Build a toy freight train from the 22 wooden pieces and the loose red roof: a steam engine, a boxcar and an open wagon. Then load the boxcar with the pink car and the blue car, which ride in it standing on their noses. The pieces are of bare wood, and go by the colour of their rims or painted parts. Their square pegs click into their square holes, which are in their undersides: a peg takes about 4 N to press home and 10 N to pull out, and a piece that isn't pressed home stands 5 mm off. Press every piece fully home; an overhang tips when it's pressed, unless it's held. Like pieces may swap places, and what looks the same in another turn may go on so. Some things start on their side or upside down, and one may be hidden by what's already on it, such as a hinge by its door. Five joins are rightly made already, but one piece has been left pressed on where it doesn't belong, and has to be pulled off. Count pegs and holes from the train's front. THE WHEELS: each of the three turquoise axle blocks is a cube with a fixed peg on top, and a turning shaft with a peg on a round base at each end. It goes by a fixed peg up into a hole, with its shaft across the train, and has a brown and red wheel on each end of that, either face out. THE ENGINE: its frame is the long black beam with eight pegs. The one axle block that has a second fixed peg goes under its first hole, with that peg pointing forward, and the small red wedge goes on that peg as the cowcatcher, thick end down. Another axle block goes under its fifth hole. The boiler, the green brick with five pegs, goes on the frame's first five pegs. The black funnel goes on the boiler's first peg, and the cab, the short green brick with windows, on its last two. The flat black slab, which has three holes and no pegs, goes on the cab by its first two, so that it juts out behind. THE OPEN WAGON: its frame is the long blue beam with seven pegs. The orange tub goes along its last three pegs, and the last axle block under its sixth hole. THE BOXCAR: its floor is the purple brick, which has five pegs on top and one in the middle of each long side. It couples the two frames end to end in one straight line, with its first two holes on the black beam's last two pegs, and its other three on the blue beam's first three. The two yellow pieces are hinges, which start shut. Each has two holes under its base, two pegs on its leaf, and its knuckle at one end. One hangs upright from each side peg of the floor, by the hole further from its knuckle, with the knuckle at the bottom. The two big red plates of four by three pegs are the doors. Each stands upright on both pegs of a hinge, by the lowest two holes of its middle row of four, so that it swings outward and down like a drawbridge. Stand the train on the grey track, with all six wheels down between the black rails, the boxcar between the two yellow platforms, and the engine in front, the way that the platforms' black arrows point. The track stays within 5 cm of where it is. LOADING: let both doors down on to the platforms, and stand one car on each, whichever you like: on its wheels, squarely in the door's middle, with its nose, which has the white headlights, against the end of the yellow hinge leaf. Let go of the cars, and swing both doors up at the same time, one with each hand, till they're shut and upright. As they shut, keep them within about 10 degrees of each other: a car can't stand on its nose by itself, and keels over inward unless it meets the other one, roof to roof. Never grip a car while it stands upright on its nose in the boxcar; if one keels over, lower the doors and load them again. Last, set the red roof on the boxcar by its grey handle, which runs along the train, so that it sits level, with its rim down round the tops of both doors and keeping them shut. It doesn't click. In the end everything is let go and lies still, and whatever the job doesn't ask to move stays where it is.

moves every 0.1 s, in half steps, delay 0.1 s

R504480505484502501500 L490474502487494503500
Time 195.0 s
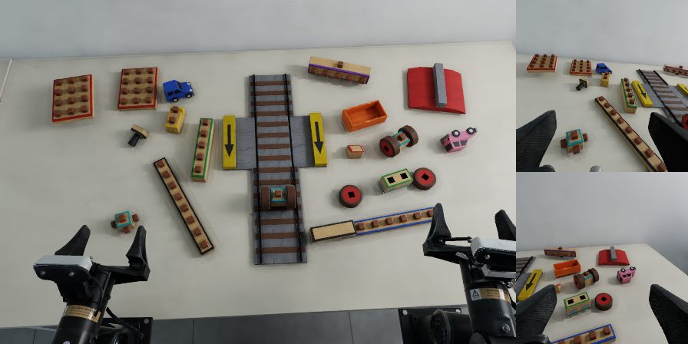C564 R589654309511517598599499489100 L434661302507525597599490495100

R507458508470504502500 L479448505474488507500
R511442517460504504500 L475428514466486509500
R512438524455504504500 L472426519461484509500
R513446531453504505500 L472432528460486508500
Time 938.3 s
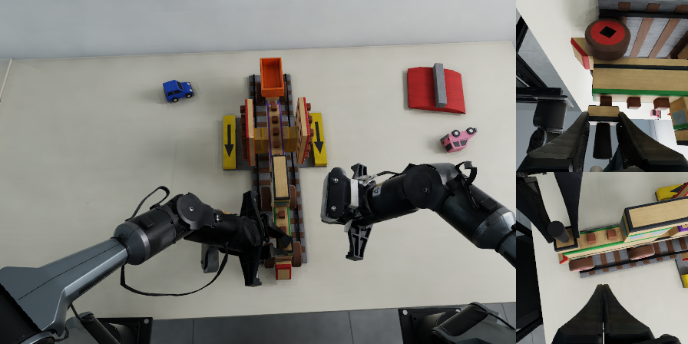C564 R529666308452587507515500599000 L509673298570572503496500600031

hold
hold
hold
hold
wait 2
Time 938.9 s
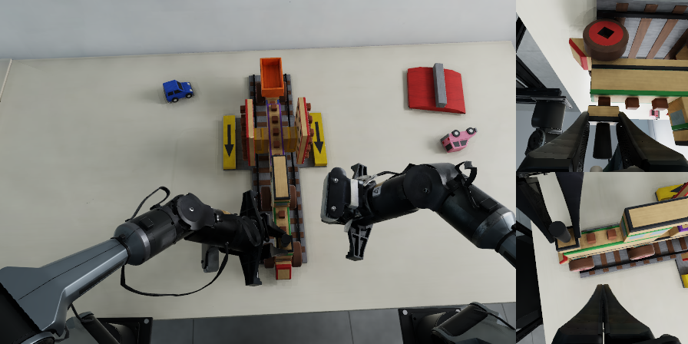C564 R529666308452587507515500599000 L509674298570572503496500600031

hold
L501500503
L500498504
hold
L500500504
hold
L500502504
L500502504
L498504504
L498506504
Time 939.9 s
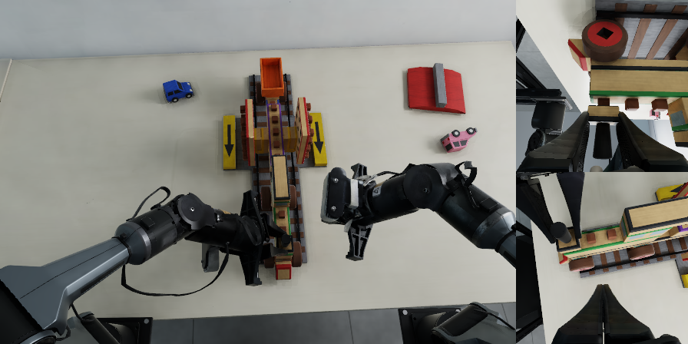C564 R529666308452587507515500599000 L510674298570572503496499600031

L498508504
L496510503
L496508503
L497506501
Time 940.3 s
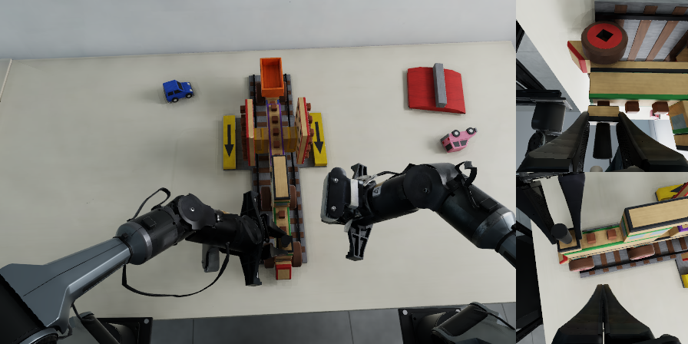C564 R529666308452587507515500599000 L509675298570572503496499600031

L497504501
L497504501
L498502504
L499502502
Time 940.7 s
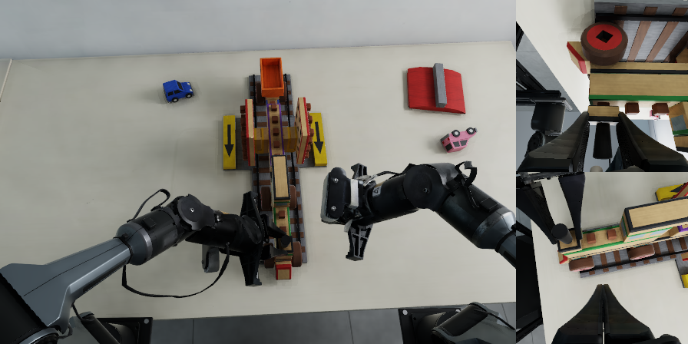C564 R529666308452587507515500599000 L509675298570572503496499600031

hold
hold
L496502503
L496502503
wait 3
L493516496497500505490
L488530492495500509490
L483546489495500513490
L475560487495502518490
L477554488494502515490
L478548486495502513490
L480546487496502512490
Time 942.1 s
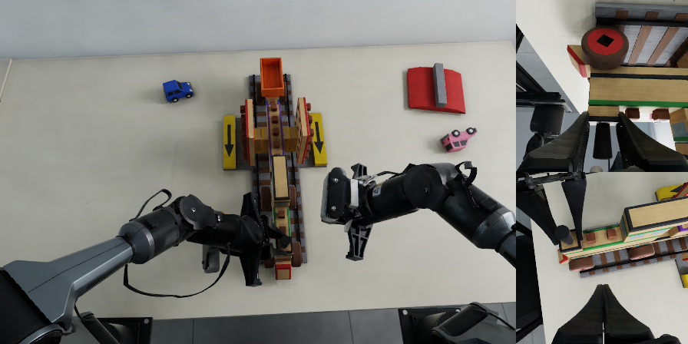C564 R529666308452587507515500599000 L509676298569572503496500600031

L480544487496502512490
L487530491498502508490
L494516495500502504490
L497504496501502503490
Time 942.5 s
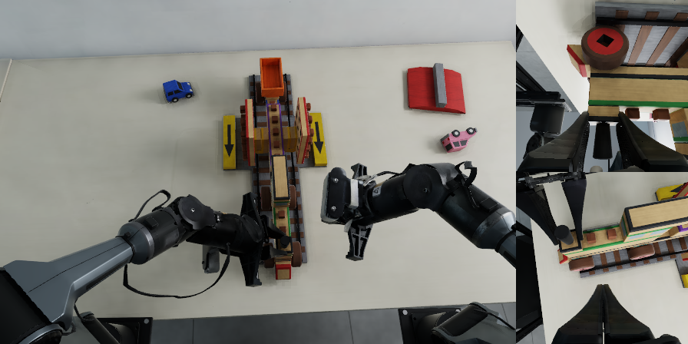C564 R529666308452587507515500599000 L509676298570572503496500600031

L504492497501500498490
L502490496
L501490498
L501490498
L501492498
L501492498
L503492499
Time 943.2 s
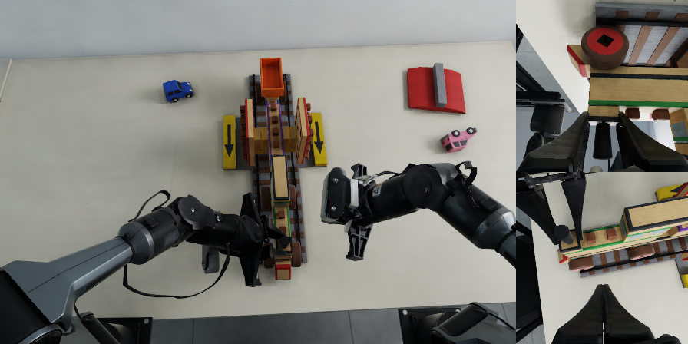C564 R529666308452587507515500599000 L509676298569572503496500600031

L503490499
L501490498
L501492498
L503492499
L503490499
L501490498
L501492498
L503492499
L503492499
L503492499
L503490499
L500496504500500500490
L498502508499498502490
L499500515
L499500520
L500500527
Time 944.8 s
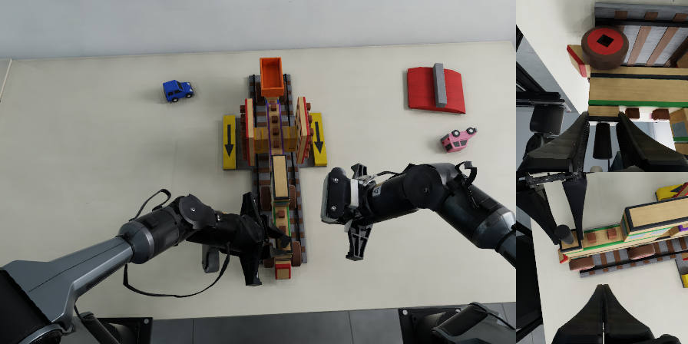C564 R529666308452587507515500599000 L509676299569572502496501600031

L498500530
L499500529
L499500529
L499502529
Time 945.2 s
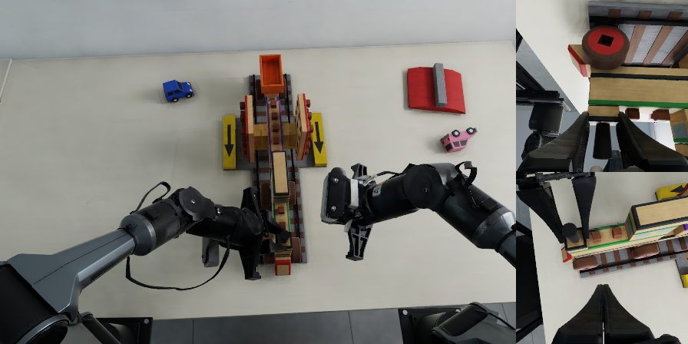C564 R529666308452587507515500599000 L509676302569572502496501600031

L499502524
L499502524502500501490
L498502521
L499502520
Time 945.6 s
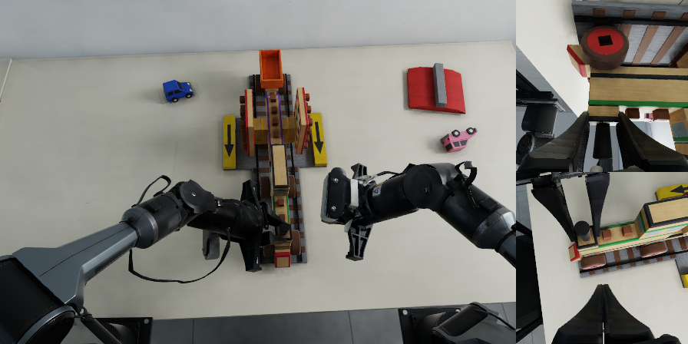C564 R529666308452587507515500599000 L509676306569572504495500600031

L499502511
hold
hold
hold
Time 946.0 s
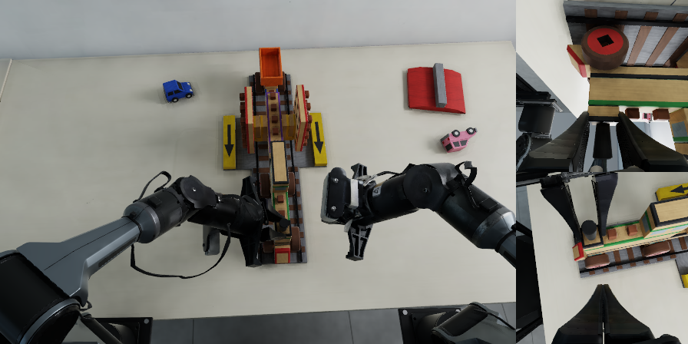C564 R529666308452587507515500599000 L509676307569572504495500600031

hold
hold
hold
hold
hold
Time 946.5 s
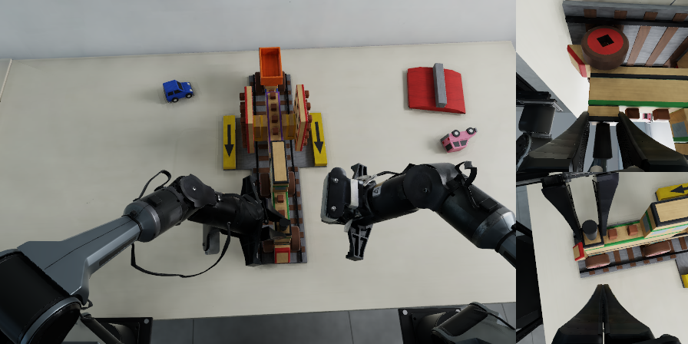C564 R529666308452587507515500599000 L509676307569572503496500600031

hold
R496492529495516497540 L500500500502500501514
R492482559491530495540 L500500500502500501509
R493482557493530496540 L500500500500500500506
R493482562493534496527
R494484569491536495513
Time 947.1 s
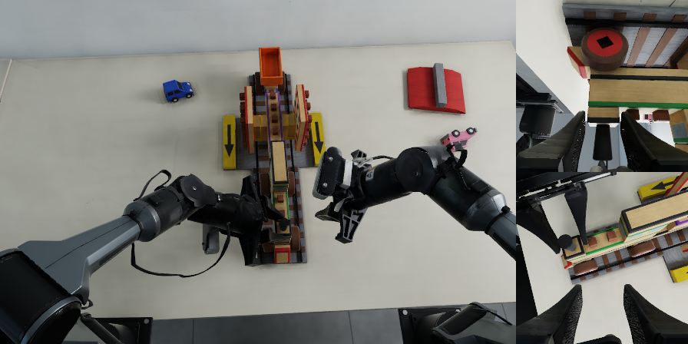C564 R527664316455589511529503596054 L509677307569573503496500600039

R496486556493530496500
R497486562493534496500 L503496499
R497486571494540495500
R499488558495534497500
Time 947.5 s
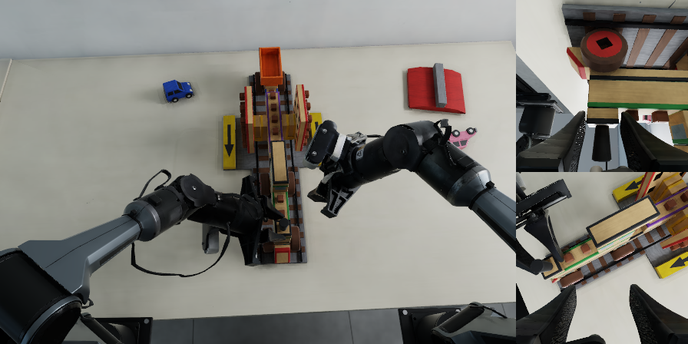C564 R525661329460590516549506587057 L509677307569573503496500600039

R499488563496536498500 L496482498
R498488569495538497500 L492468498
R501490555496532498500 L494470499
R501490559498536499500 L488450498
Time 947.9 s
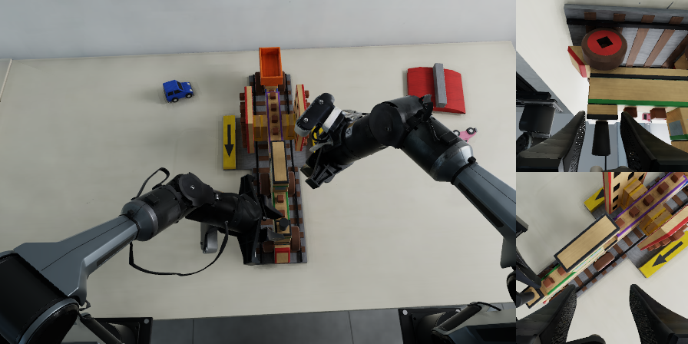C564 R524659338464591521564507577057 L508675307568573503495501600039

R501490568498540499500 L479432496
R500488583497548501500 L482442495
R501488586499550502500 L491466495
R503488585501552503500 L496488495
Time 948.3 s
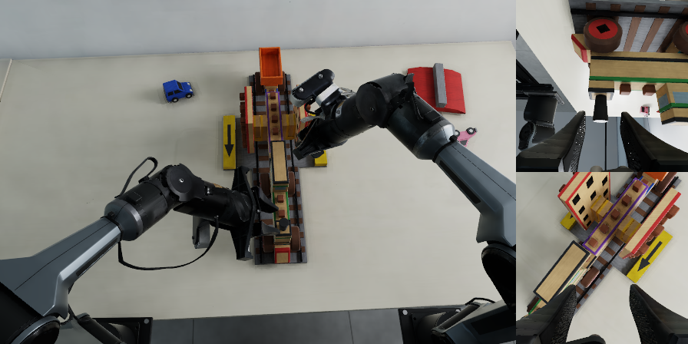C564 R523658349470591527579508560057 L505667307569573503495500600039

R506488580501550503500 L499492497
R509492556501536503500 L499492497
R509494548501532503500 L501492498
R508496545503528504500 L501492498
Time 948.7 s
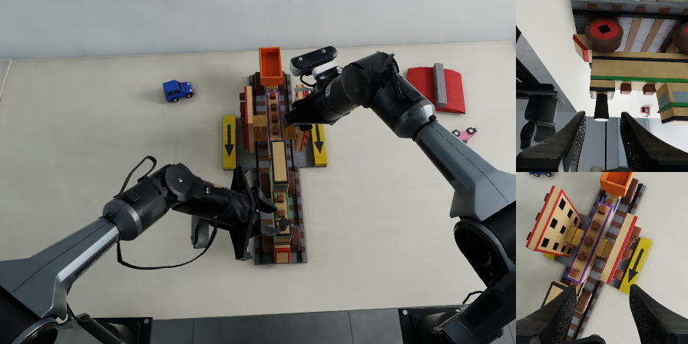C564 R522657360475591533590509542057 L505667307569573503495501600039

R510496546503528504500 L501492498
R508496540504524502500 L501492498
R510502528502516501500 L501492498
R510508516502510501500 L501492498
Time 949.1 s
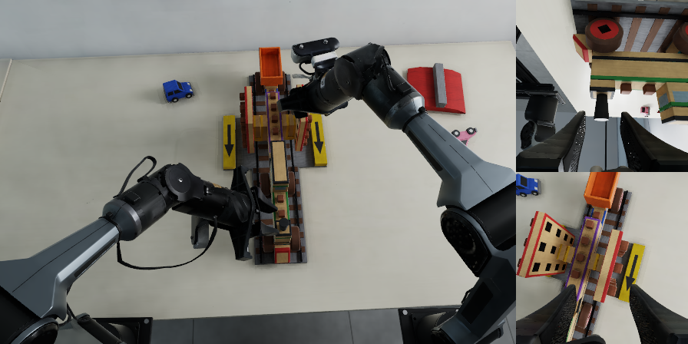C564 R522657365479590537595510530057 L505667307569573503495501600039

R508514511503506499500 L501494498
R508514511
R508518511
R506520510
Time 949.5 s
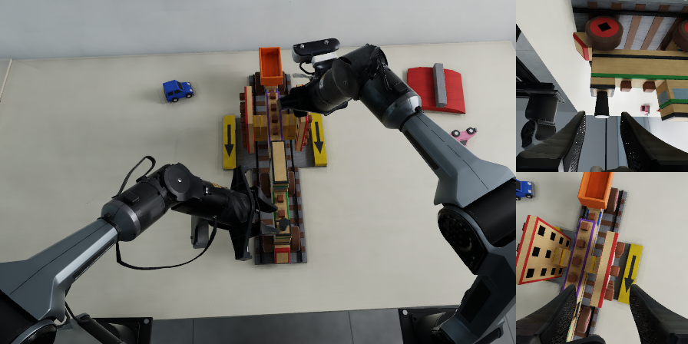C564 R523659366480591537596510528057 L505666307569572503495500600039

R504514509
R504508509
R505502507
R505500507
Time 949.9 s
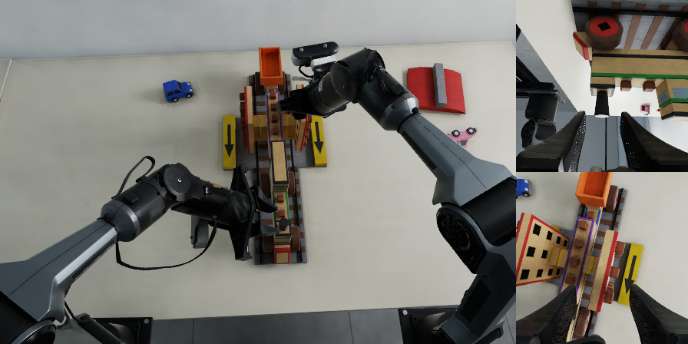C564 R523661366480590538596510528057 L505666307569572503495500600039

R505500507
R505500507
R505500507
R505500507
R504502505
R504502505
R504500502
R504498502
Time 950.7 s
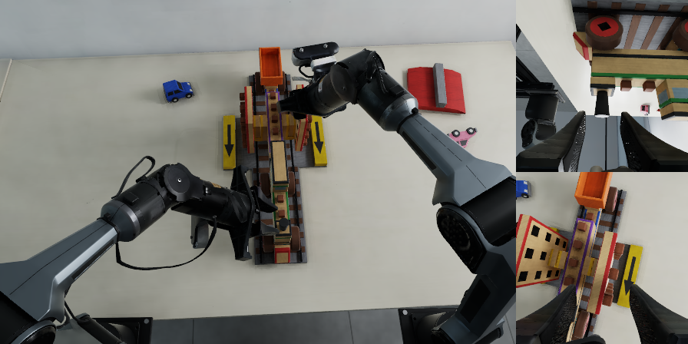C564 R523661367480590538596510528057 L505666307569572503495500600039

R504498502
R504498502
R504498502
R504498502
R504496502
R504498502
R502498501
R502496501
R502496501
R504516502
R504534502
R504546502501502503500
R505550503
